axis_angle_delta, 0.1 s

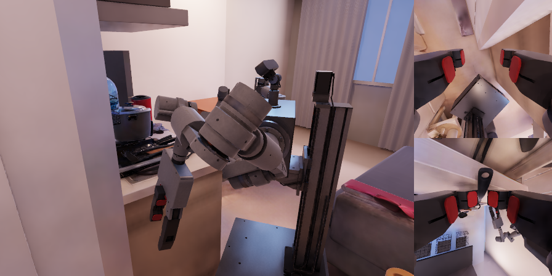R 490 -231 197, 6 88 -47, -100 6 0, 4. L 393 440 150, 28 2 -96, 63 -76 17, 106. Base. Head -13 40. Camera 11 1059 753, 30 -89 -34, -95 -32 0

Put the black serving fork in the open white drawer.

right rotation: -0.98 -0.14 -0.15 0.1; gripper: 0.7
head: 0.1 -0.1
